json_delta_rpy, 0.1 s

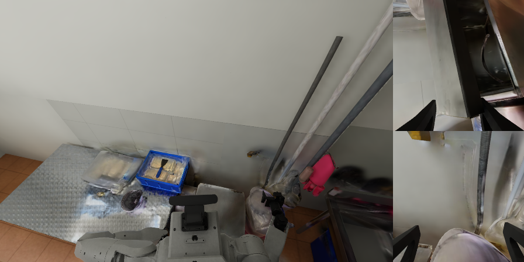R 377 -514 303, 95 -13 -27, -14 -99 -1, 89. L 279 63 67, 45 -81 -37, -24 29 -93, 45. Camera -94 -22 1424, 70 0 -71, -4 -100 -3

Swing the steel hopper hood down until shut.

{"right": {"grip": 1.00}, "left": {"position": {"x": -2.0, "y": 2.0, "z": -9.6}, "rotation": {"roll": -0.3, "pitch": -0.9, "yaw": -0.7}, "grip": 0.60}}
